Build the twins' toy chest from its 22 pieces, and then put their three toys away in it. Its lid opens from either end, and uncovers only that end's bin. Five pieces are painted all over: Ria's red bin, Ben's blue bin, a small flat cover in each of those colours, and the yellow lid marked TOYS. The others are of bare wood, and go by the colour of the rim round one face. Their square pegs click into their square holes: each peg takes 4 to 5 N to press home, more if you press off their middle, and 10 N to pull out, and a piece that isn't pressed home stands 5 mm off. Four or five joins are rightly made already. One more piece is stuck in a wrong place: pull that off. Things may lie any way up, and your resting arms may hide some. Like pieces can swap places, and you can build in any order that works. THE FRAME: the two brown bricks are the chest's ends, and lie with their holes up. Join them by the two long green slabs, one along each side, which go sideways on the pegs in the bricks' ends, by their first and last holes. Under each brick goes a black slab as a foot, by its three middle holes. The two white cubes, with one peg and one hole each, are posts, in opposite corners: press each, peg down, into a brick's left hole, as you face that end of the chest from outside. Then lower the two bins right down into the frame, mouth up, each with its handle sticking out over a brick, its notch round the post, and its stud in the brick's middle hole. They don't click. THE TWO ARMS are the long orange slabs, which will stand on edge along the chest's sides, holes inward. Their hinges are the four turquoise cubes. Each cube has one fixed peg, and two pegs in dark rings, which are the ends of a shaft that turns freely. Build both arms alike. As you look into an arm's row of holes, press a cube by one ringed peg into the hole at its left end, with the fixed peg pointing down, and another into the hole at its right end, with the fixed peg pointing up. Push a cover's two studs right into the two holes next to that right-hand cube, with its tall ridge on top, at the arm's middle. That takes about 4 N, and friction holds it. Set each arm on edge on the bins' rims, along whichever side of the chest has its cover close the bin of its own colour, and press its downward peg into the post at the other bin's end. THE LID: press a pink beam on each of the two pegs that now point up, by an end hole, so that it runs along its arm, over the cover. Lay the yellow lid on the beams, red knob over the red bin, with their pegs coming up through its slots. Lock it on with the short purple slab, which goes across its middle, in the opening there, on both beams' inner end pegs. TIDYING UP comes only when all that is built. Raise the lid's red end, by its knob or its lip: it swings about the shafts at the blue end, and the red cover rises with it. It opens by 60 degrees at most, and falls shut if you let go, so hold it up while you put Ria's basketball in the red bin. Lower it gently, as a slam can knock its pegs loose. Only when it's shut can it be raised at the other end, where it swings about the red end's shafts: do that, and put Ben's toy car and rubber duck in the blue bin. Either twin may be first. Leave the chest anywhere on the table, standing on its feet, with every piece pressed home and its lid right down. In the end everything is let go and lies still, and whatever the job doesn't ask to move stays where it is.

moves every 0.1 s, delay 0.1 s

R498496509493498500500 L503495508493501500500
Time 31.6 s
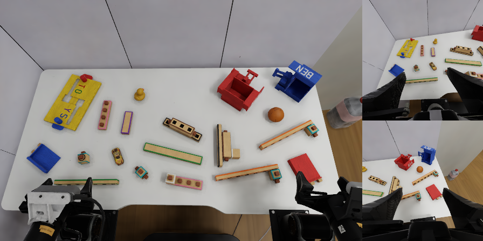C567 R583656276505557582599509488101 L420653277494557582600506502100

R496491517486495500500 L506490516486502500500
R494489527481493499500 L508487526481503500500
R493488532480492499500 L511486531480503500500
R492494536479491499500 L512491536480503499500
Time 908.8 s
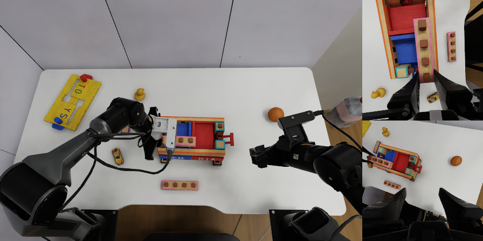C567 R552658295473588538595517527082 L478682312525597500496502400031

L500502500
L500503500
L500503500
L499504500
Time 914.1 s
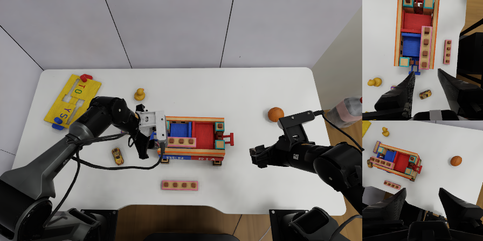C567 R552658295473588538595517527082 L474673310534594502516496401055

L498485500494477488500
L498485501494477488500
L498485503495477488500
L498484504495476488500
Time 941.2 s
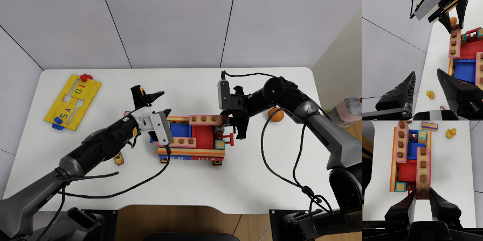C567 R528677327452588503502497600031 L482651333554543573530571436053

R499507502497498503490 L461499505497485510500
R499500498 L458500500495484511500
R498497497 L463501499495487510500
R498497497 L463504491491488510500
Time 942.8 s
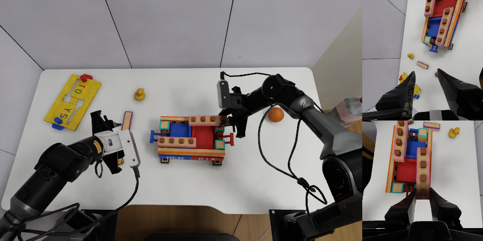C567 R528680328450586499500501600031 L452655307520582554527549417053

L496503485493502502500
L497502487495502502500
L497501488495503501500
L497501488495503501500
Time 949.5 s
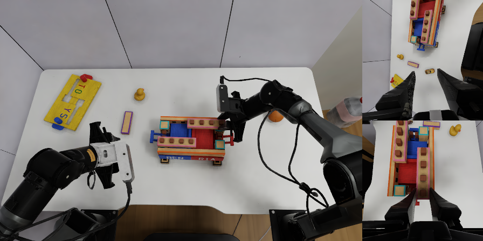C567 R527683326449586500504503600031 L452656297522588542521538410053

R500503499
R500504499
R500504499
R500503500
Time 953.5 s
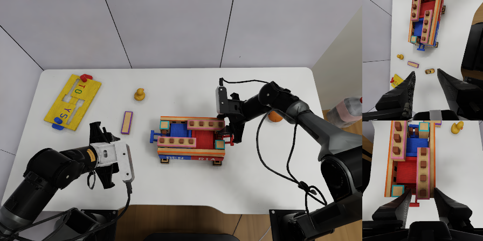C567 R527685326449586499503503600055 L452656297522588542521538410053

R509483500 L496501512497489498490
R514475499 L493501519496482497495
R517470498 L491502525495479497500
R512478497 L489503527496476496500
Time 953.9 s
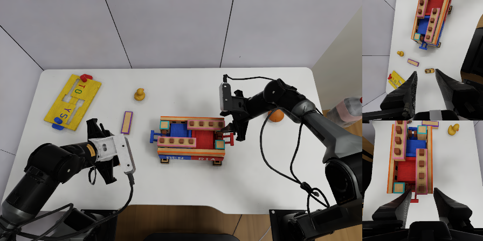C567 R530680327449586501504502600055 L450656301519589542533534412044

R506488497 L487503529497476496500
R502496497 L485504529497475497500
R501498498 L485504530497476497500
R501498498 L483505529498476497500
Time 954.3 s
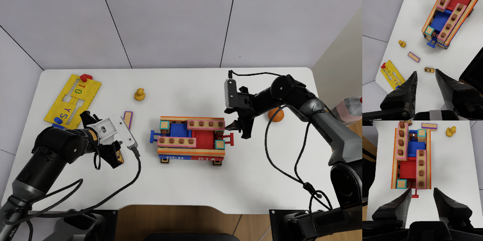C567 R532677327449586501505502600055 L446658309512591540557527422044

R500498498 L483505529498476496500
R500498497 L481506529498475496500
R500498498 L480507529498475497500
R500498498 L479508528499475497500
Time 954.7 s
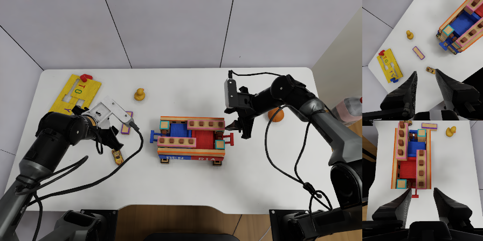C567 R532677327449586501505502600055 L440660318505592538577521440044

R500498498 L478508527499476497500
R500498498 L477508526499476497500
R500498498 L476509526499476497500
R500498498 L475510525500476497500
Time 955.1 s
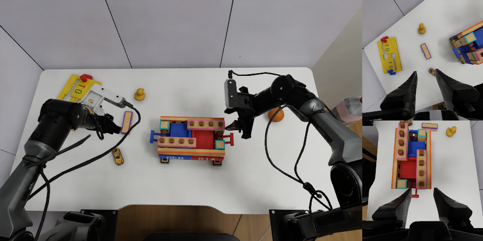C567 R532677326449586500504502600055 L433663325498594535592516463044

R500498499 L474511525500476497500
L472511524500476497500
L471512523500475497500
L470513522500475498500
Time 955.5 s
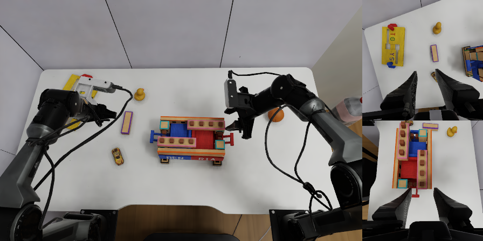C567 R532676326449586500504503600055 L424667332492595532599512489044

L470513521501476498500
L469514519501476498500
L468514518501476498500
L467515517501476498500
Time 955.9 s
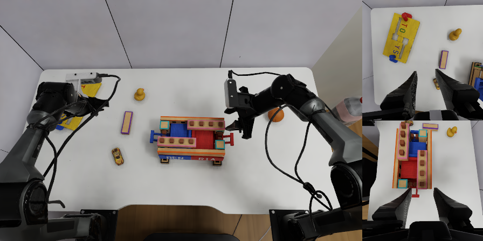C567 R532676326449586500504503600055 L414672337487595527598508517044

L466516516501476498500
L465517515501476498500
L464517514501476498500
L464518512501476499500
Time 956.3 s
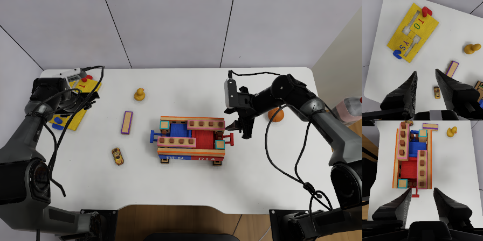C567 R532676326449586500504503600055 L403678341483596522590506543044

L463518511502476499500
L463519509502476499500
L462520508502476499500
L462521506502476499500
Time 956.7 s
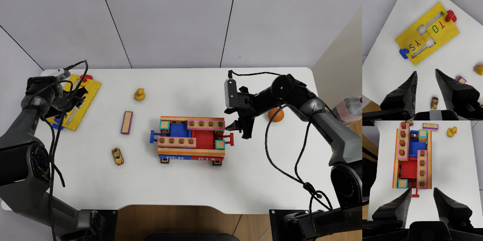C567 R532676326449586500504503600055 L392685343480597517574504567044

L462521505502476500500
L473514503501484500500
L477512502501486501500
L478511502501488501500
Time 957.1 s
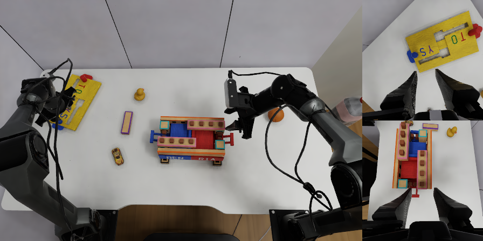C567 R532676326449586500504503600055 L381691343478597512556503583044

L478511501502487500500
L481509501502490501500
L484507501501492501500
L487506501501493501500
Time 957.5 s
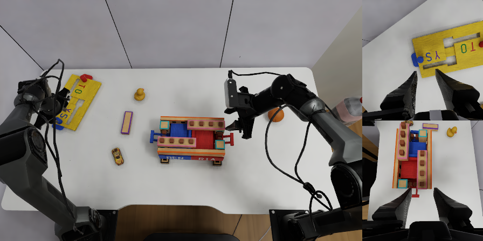C567 R532676326449586500504503600055 L376695343477597509545502589044

L488506501501494501500
L489505500501495501500
L489505500501495501500
L489504501501495501500
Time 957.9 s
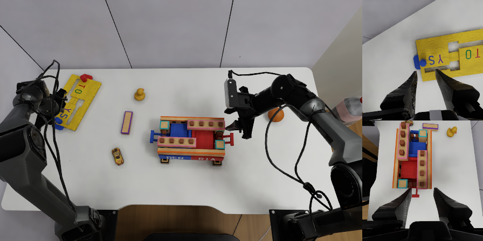C567 R532676326449586500504503600055 L373697342477597508538502593044

L489504501501496502500
L492502501501497502500
L494501501
L496500501
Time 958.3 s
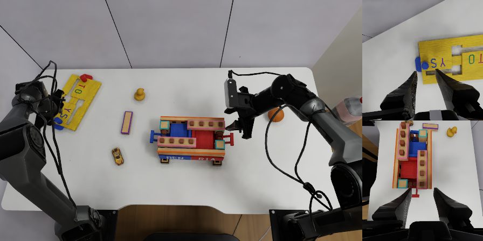C567 R532676326449586500504503600055 L371698342477597507533501594044

L496500501
L496500501
L496500501
L497500501
L497500501
L498500501
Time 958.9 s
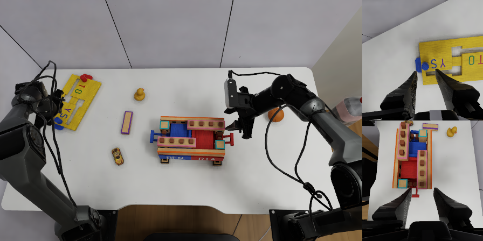C567 R532676326449586500504503600055 L370698342476597507533501594044

hold
hold
hold
hold
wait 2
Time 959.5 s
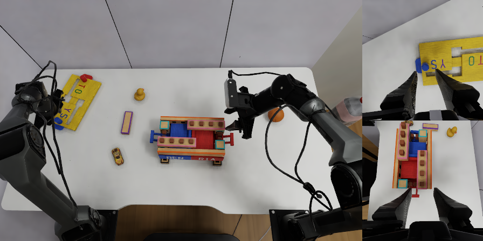C567 R532676326449586500504503600055 L370698342476597507533501594044

hold
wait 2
L499508502
L498516503
L496521504
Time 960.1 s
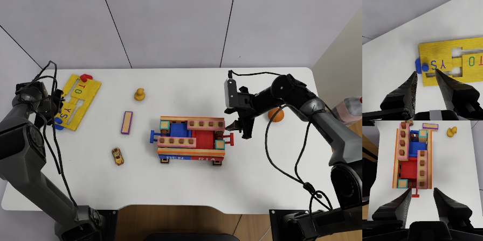C567 R532676326449586500504503600055 L370700343475597507533501594044

L495522503
L494519502
L494515501
L496510500
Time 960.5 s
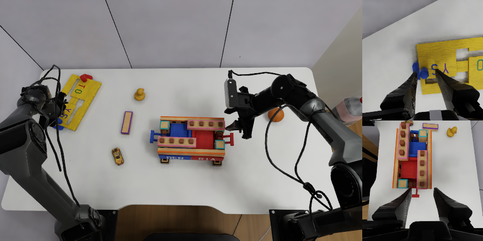C567 R532676326449586500504503600055 L368706344475597508534501594044

L497506500
L498503499
L498501499
L498500499501500500460
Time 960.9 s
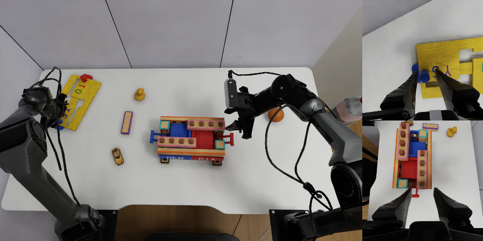C567 R532676326449586500504503600055 L368709344475597508534501594044

L499500499501500500460
L499500498500500500472
L500500499500500500482
L500500499500500500482
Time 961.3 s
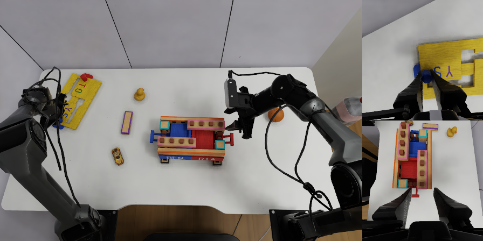C567 R532676326449586500504503600055 L367709344475597508533501594020

L500500499500500500482
R504492488502501496500 L502486496500499499490
R508484476504502493500 L503471493499498498490
R513480467506503491500 L513466487498495494490
R516482464506504490500 L522464485498493491490
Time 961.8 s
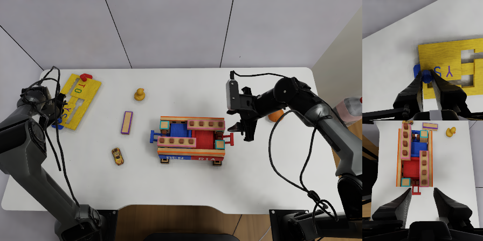C567 R534672322453588504505498600055 L368706342476597506533502594020

R517484465506505490500 L527467485498491489490
R519486467507506491500 L533470489499494488490
R521488467508507491500 L539471493499498488490
R523489468509507491500 L543471496500500488490
